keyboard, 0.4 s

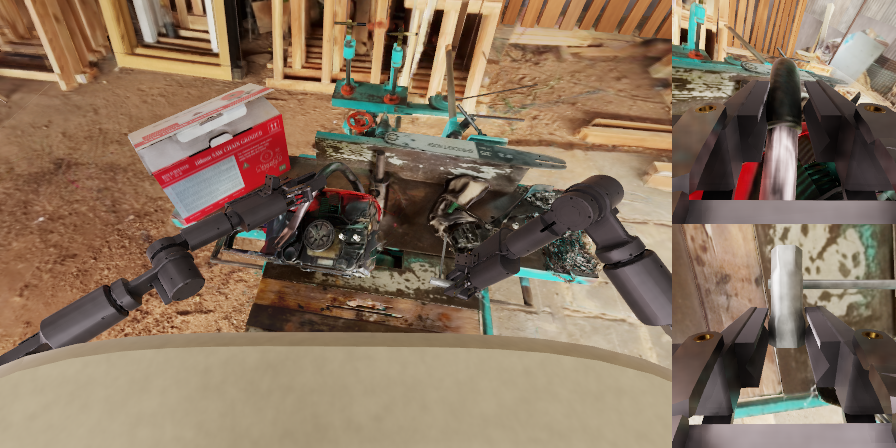R 281 716 309, -23 97 7, 30 0 95, 25. L -46 553 494, 76 15 63, 63 -39 -67, 23. Base. Head 0 56. Camera 805, 0 83 56, 100 0 0

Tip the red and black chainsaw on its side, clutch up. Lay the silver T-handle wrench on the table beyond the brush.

R> x7 L> a4 f25 w56 k13 x23
